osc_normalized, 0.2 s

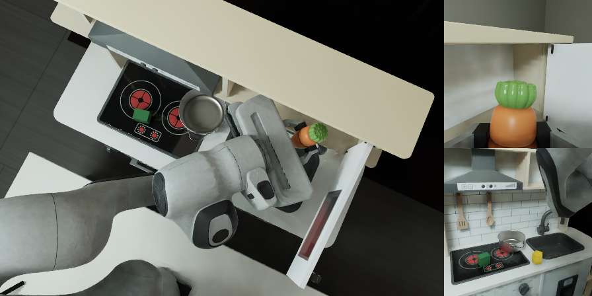R 460 -148 320, 72 -64 -28, -66 -75 0, 36. Camera 273 -68 1055, 14 6 -99, 43 -90 0

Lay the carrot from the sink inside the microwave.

[0.041, -0.003, -0.010, 0.004, 0.016, -0.003, 0.20]
